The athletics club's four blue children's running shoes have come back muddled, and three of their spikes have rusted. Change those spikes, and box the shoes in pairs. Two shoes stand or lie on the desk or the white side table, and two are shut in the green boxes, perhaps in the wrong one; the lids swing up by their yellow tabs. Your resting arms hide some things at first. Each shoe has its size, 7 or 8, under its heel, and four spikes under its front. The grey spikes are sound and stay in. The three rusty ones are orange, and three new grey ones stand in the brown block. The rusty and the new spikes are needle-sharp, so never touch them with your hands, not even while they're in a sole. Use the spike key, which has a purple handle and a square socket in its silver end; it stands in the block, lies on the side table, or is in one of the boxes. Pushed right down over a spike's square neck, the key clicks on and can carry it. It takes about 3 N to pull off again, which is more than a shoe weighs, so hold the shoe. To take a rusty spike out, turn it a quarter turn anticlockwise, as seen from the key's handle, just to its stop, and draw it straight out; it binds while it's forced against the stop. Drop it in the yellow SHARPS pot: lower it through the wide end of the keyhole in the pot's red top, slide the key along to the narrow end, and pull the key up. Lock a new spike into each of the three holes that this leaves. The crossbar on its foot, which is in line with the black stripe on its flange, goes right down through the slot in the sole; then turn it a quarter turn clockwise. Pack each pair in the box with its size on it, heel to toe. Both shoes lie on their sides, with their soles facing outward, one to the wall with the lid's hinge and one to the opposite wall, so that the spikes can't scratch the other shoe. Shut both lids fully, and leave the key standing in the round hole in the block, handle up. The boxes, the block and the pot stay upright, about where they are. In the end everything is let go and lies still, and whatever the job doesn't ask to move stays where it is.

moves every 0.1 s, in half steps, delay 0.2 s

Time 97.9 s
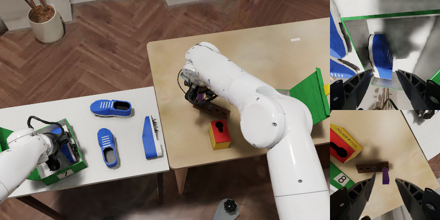C561 R531736395509597523415496552049e556635318 L408746356496589545410517460058e401645259

R452504463506486501500 L502446486
R442508454506482501500 L501458496
R441506456508482501500e501478494 L502482502
R444506454508482503500e501482494
R440506452505484505500
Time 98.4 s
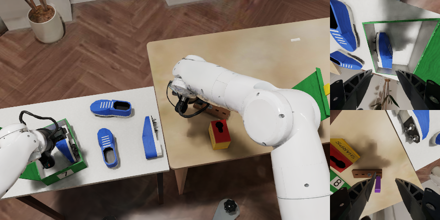C561 R520736386506595531409493540049e555626315 L408737355497588546410518460058e399643252

R445506456506484501500
R440506454508482501500
R442506454508482501500
R442506454506482501500
R443506456508482503500e486500496
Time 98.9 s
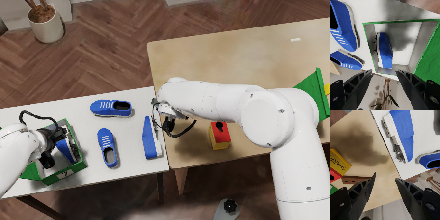C561 R506738375499593537404489526049e552623313 L408737355497588546410518460058e399643252

R442506454508482503500e486502496
R442510450506484503500
R440510452506482501500
R442510452506482501500
R442508454508482501500
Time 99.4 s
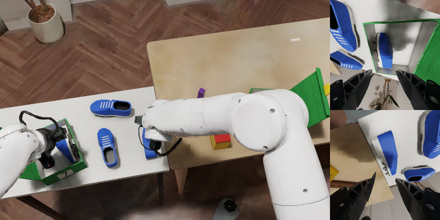C561 R491739364492590543401486510049e546622312 L408737355497589546410518460058e399643252

R444508454508482501500
R442508452506482503500e484516500
R442510452506482503500e488522502
R444512450506484503500
R444510450506484501500
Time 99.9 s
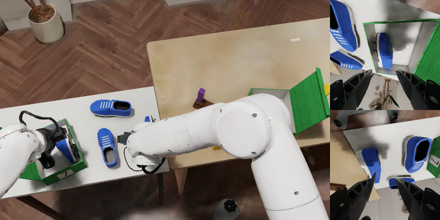C561 R476741354483587547401485493049e539624310 L408737355497589546410518460058e399643252

R444508452506484501500
R464504471504490503500e497522506
R469504478504490503500e505526511
R471506476502492502500
R467506471502492500500
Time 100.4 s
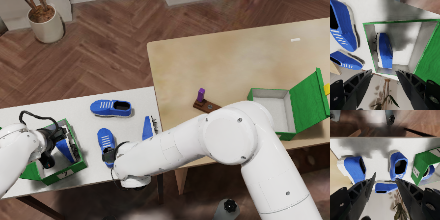C561 R465743345477584549403485480049e534628309 L408737355497589546410518460058e399643252

R476502481504494501500
R480502485504496503500e505522509
R483502488502496502500e510526513
R486506486498498502500
R487502490500496500500
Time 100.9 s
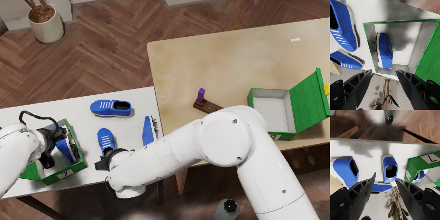C561 R459744340473582550405485474049e533632309 L408737355497589546410518460058e399643252

R487500490
R487500488502496500500e507520507
R487502490e511526510
R493504491
R496500497
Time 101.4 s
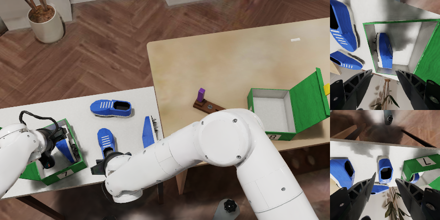C561 R456744338472582550406486470049e533635310 L408737355497589546410518460058e399643252

hold
hold
hold
R499508506502500502521
R498518512502500502521
R498530518500500500511
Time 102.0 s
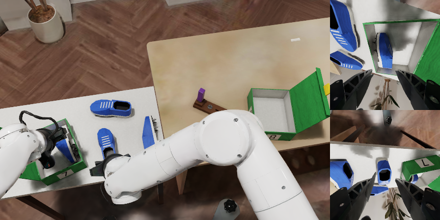C561 R455744338471581550406485470058e534638311 L408737355497589546410518460058e399643252

R494532517e505544507
R494530515e509546507
R499524508
R497518508
R495514507
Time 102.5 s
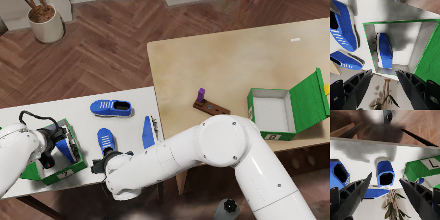C561 R455751342471581550406485471069e534645312 L408737355497589546410518460058e399643252

R495514505
R494514503e508528503
R494514503e510532503
R496516503
R497510504
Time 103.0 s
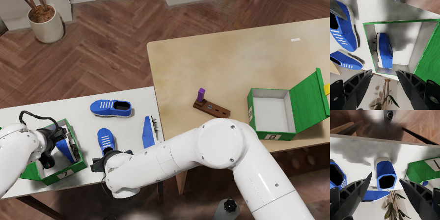C561 R453754344471581551406485470069e534649312 L408737355497589546410518460058e399643252

R498504502
hold
hold
hold
hold
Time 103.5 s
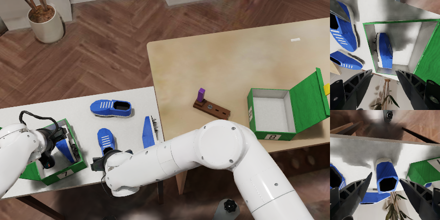C561 R453755345471581550406485471069e535652312 L408737355497589546410518460058e399643252

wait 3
R500500498500500500460
R500500500500500500460
R500500500500500500460
R500500498500500500460
R500500498500500500460
R500500500500500500460
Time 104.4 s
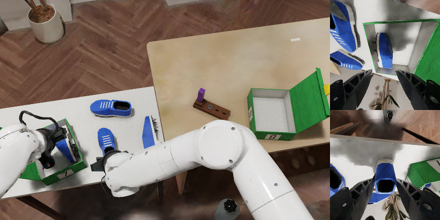C561 R453755345471581550406485471044e535652312 L408737355497589546410518460058e399643252

hold
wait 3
R500472500 L508496499503504496518
R500446500 L516492498505506495518
R496438514506496517490 L533486496510512489510
R497448522508494533490e569490527 L547478496516516484500
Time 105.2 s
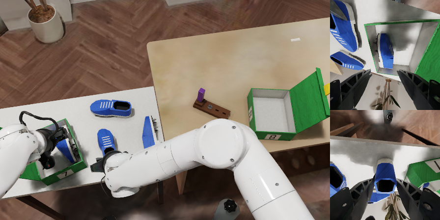C561 R453751343471582550406485470044e538650313 L410736354499588548410520462074e399643250

R507466521507494537490e577508526 L549476494517516482500
R506474519507494537490 L549476494516516484500
R506480517507494535490 L549476496516518484500
R505482521507494535490 L551476495516518484500
R505482521507494537490 L549478494516516484500
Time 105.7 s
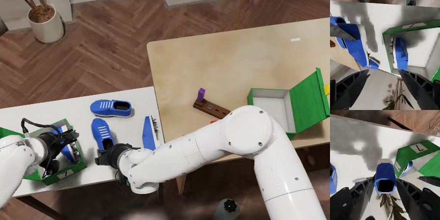C561 R451741348443563552418458461044e551650317 L423730353521579558409538481074e397645243

R508484519508494533490 L547482492516516484500
R508492513505498521490 L527490494509510491500
R506492513504498517490 L521496493505506493500
R502486514506496519490 L527490495507508491500
R506488519506500519490 L525494495507508491500
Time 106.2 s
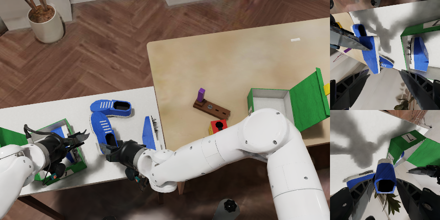C561 R451737350426544551434441453044e561657318 L433725353536568563413549497074e397646238

R504490515504500515490 L519496494507506493500
R503494510503500510490 L511500495504504497500
R502490514503500510490 L511500495503504496500
R500488512504498513490 L512498498503504496500
R502488514504498515490 L512498498504504497500
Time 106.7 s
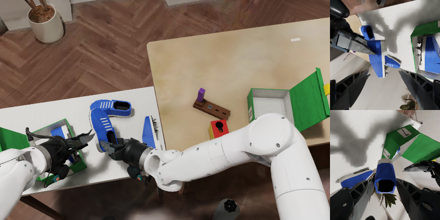C561 R452735352420533550442435451044e565662318 L438723352544562565416554505074e397647237

R504490515504498515490 L514496498504506497500
R504490515502500512490 L513498496503504496500
R503494510501502506490 L504502499
R503496508 L502504498
R501496508
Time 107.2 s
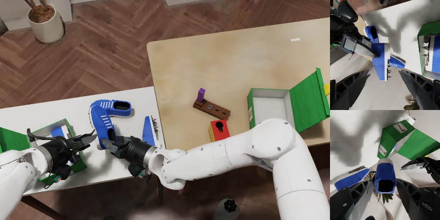C561 R452734353416524549450431448044e568666317 L440722352547559565418556509074e397647237

R501494508
R501494506
R501496504
R501496504
hold
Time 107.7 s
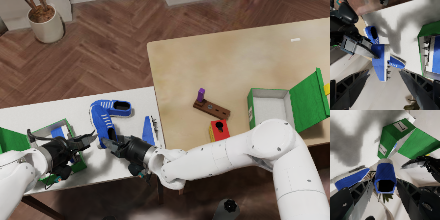C561 R452734354416523550450431448044e568666317 L440723351547559565418556509074e397647237

hold
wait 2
L512496504
L523494509502498502500
L532502518
L533508523502500502500
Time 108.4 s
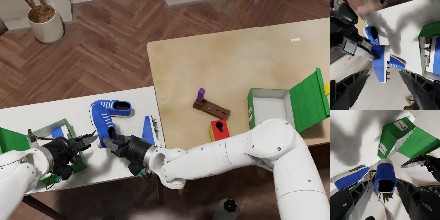C561 R452733354416523550450431448044e568666317 L442723352546560566417555508074e397647239

L526514520
L520512515
L509508507
L505508507
L503510510
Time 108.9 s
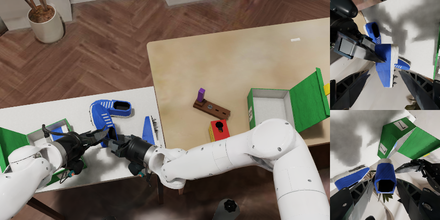C561 R452733354416523550450431448044e568666317 L448724356546559566417555509074e398646245

L507512511
L507510509
L507510509
L505510509
L503506504
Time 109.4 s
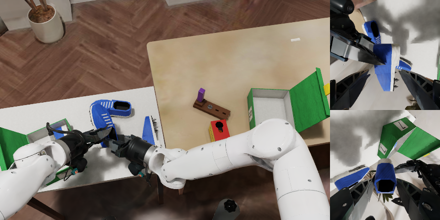C561 R452733354416523550450431448044e568666317 L450727359545559566416554509074e398646249

hold
hold
hold
L500500500500498500460
L500500500500498500460
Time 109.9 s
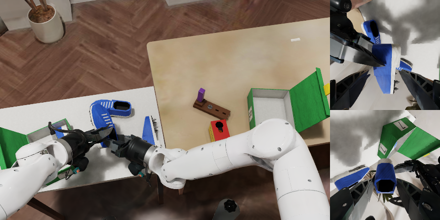C561 R452733354416523550450431448044e568666317 L450727360546559566417554509074e399646250

L502500498500500500460
L500500500500500500460
L500500500500500500460
L500500500500500500460
hold
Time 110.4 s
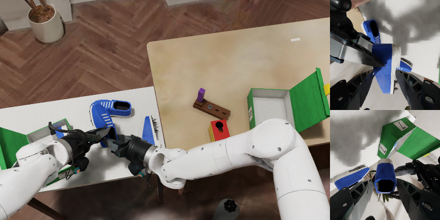C561 R452733354416523550450431448044e568666317 L450727360545559567416554508050e399646250

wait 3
R500500500500500500522
R500500500500500500522
R500502500500500500518
R500506498
R500504498
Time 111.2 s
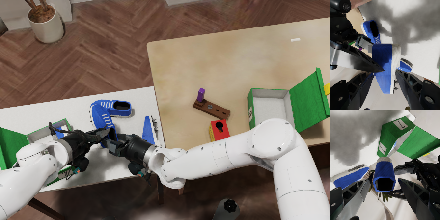C561 R452732354416522550450431448064e568666317 L450728359545560566416554508050e399646250

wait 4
R509500493
R518496488
R539490481
R552484475
R557494479498504488500 L488500496496498503490
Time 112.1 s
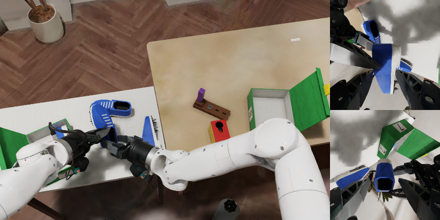C561 R455732352416522550450431448064e571664317 L450728360545560566416554508050e398646250

R554502489495508477500 L477500493491494507490
R542504500496508471500e515452506 L457498488486490512490
R535510507494510467500e505456505 L442498482482486518490
R531508508494510467500 L434494483481484520490
R527506508494510469500 L436496483479486519490
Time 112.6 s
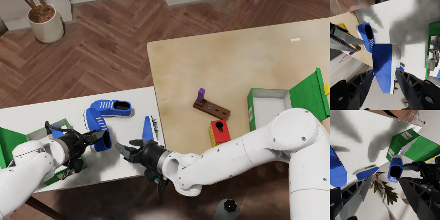C561 R469735350427542554433441455064e576654318 L441729356534571561411546496050e398645248

R527508508494510467500 L436500483480486517490
R529510506494510467500 L435500485482484518490
R527508506494508467500 L434504483479484519490
R527508508494508467500 L436506483479486519490
R527506512496510467500 L435506485479486519490e502502514
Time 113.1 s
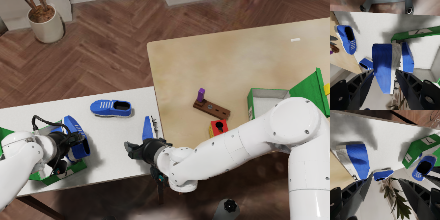C561 R478739351450566557413463466064e571644319 L424731350512587548407527475050e398643246

R525508511496510469500 L442508484482486518490e502504516
R511502506498504482500 L467510490489492511490
R511502506498504486500 L471510488489494509490
R518506504496506483500 L467510488487492510490
R511502506498506484500 L467508490489492511490
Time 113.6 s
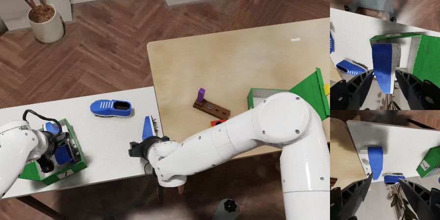C561 R484742353471577557405484474064e563638319 L411733347496593536407510463050e398643249

R507502505498504488500 L475504493491496509490
R504500503499502492500 L483504494493498505490
R505500505499502494500 L486504496496498503490
R504502503499502494500 L487504494495496505490
R506502503499502494500 L485504494495496505490
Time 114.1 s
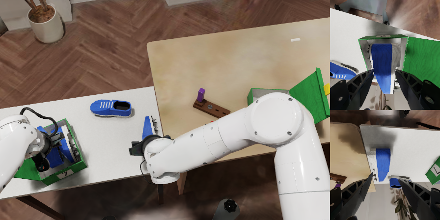C561 R487743354482581556403494477064e559637318 L405734345489595529409502459050e399642252

R506502501499502492500 L486504496495496505490
R506500503499502492500 L485504494493496505490
R502500502499502496500 L489504494496498503490
L492502497
hold
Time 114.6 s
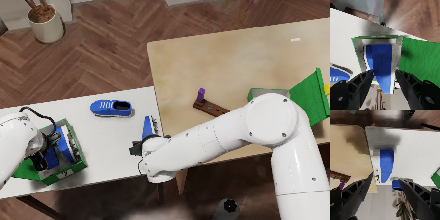C561 R489743355488582556402500480064e557637318 L402734343484596524410496456050e399642253

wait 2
R499508504500500500508 L498516498
R501516510500500498508 L498530498500500502490
R500530518498500498505 L501546496
R499536524 L503552496
R500526518 L501536496
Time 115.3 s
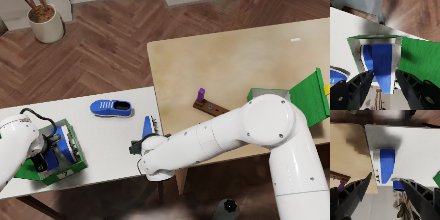C561 R488746357489583555402500480071e556639318 L401739344483596525410496456050e400642255

R500520512 L501532496
R496518512 L500532500
R498520512 L503534496
R499516510 L501526496
R499512506 L500522498
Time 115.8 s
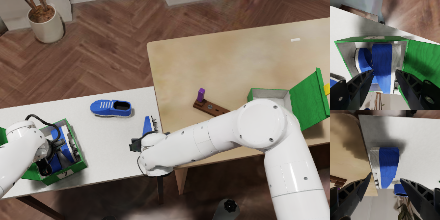C561 R488752360489583555402500480071e554643318 L401747343483596524410495456050e401644258

R499508506 L500520498
R499508504 L502518498
R499508506 L502518498
R499510506 L500518498
R499506504 L500514498
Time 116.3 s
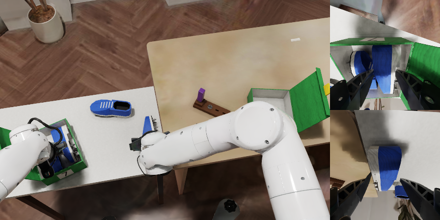C561 R488754362489583555402500480071e554645318 L401751343483596524410495456050e401645260

L500508498
hold
hold
hold
R500502500500498500460 L502502500500500500514
R500500500500498500460 L502502500500500500508
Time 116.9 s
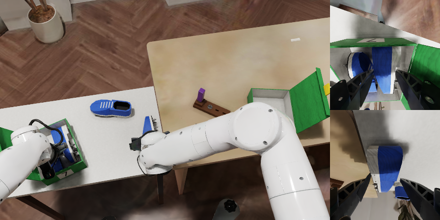C561 R488755362489583555402500480071e553646318 L401753343483596524410495456050e401646260

R502500500500500500460 L500500500500500500505
R502500500500500500460
R502500500500500500460
R502500500500500500460
hold
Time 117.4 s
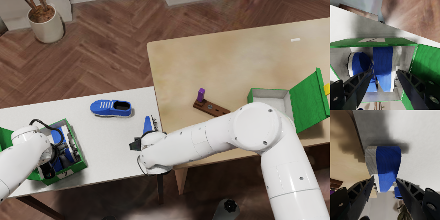C561 R488755362489583555402500479050e553646318 L401753343483596524410495456058e401645260

hold
L503480496
L505458493
L504434497
L504424499
L504420501506500501500
L504446503
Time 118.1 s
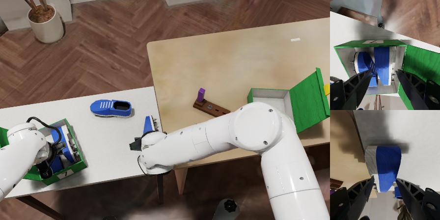C561 R488755362489583555402500479050e553646318 L402743341483596523410494456058e400644255

L500446500
L493434495504500499500
L488420502510500499500
L492444501508500499500
L492446501506500499500
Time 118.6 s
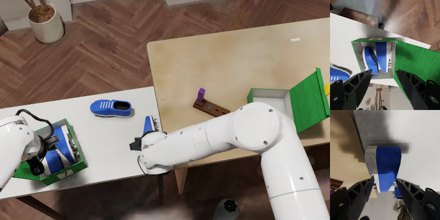C561 R488755362488583555402500479050e553646318 L401727340483595526410496456058e398642247

L488436496506500501500
L488422500510498501500
L494444499508498499500
L490444499508500499500
L483436494508500501500
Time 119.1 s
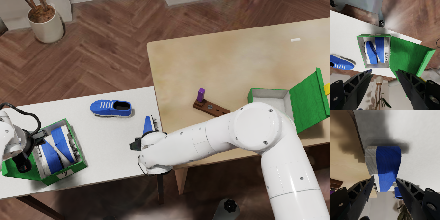C561 R488755362488583555402500479050e553646318 L398713339483593531411498455058e397642239

L480424495512500502500
L488446498510500499500
L469466490518498500500
L449476477526498501500
L463486477518498498500
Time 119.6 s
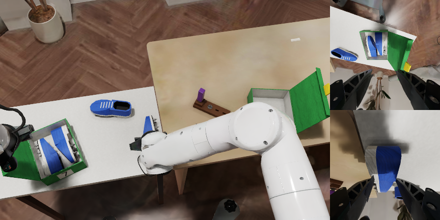C561 R488755362488583555402500479050e553646318 L393700337481590540410501456058e397646231

L470500482514498498500
L468506486518500500500
L464512479516498498500e513512445
L480510485510500499500e509496465
L480514483506498501500
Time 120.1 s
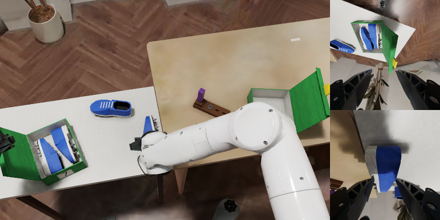C561 R488755362488583555402500479050e553646318 L383699333482582555411510456058e399653218

L485512488506500499500
L483508490506500499500
L485508490506498501500
L487506492506498501500
L491506493506500499500
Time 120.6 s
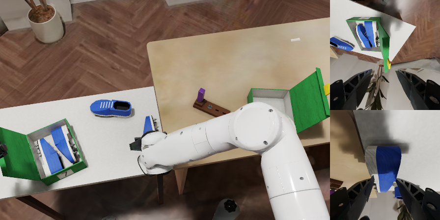C561 R488755362488583555402500479050e553646318 L378701330481578559411511456058e401654211

L489506492506500499500e504488484
L489506492e504484486
L493506493
L496502497
hold
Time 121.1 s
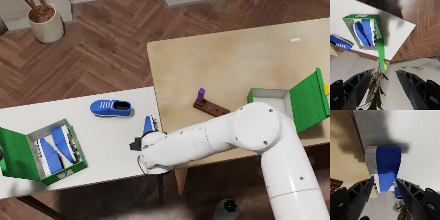C561 R488755362488583555402500479050e554646318 L377702329481576562411513457058e403653208

hold
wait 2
R502470500 L497504506502498500486
R504440501 L497510510502498500486
R497444504 L499514506500500500492
R521460507502502500490 L496524516
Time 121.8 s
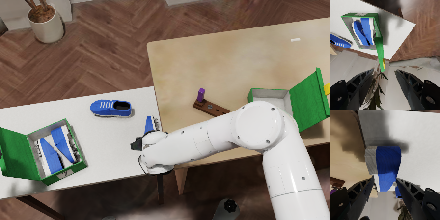C561 R489750362489583555402501480050e556643318 L376703330480575563411514456045e402653209

R550470507 L492534527
R565470513500504498490 L504532529497504504500
R565472513501504496490 L514524528497504508500
R563474510501504496490 L531510526494506511500
R563474512502504498490e555482495 L543498524494506515500
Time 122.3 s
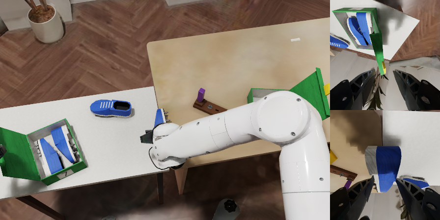C561 R501743364492583555402503482050e565635318 L375708336479574563411511457044e400651214

R563474512502504498490e557484494 L551492525496508518500
R563476510500504498490 L553496525496508518500
R561474512501502496490 L551502525496508518500
R563474512501504496490 L553506525496508518500
R563474512 L551510523493508519500
